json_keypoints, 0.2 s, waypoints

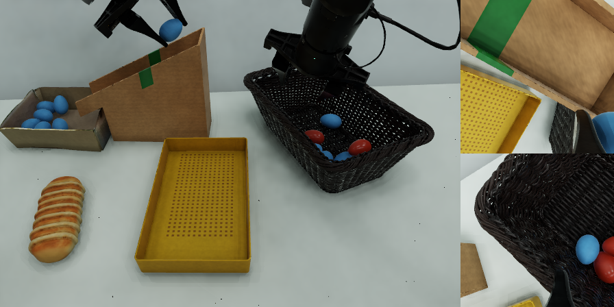R 494 -91 145, 51 5 -86, -39 -88 -28, 53. L 539 114 219, 26 -50 -83, 48 -68 56, 36. Camera 29 13 416, 75 2 -66, 1 -100 -2
{"right": {"points": [432.5, -96.9, 247.7, 507.8, -59.1, 154.6, 479.4, -123.8, 134.4]}, "left": {"points": [507.8, 174.0, 318.4, 552.6, 95.1, 235.0, 525.9, 133.2, 203.5]}}

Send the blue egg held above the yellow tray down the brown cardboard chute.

{"right": {"points": [470.5, -102.9, 209.5, 545.6, -96.3, 108.9, 502.0, -156.2, 100.1]}, "left": {"points": [529.9, 162.0, 301.1, 574.5, 110.2, 202.0, 567.8, 126.5, 192.5]}}
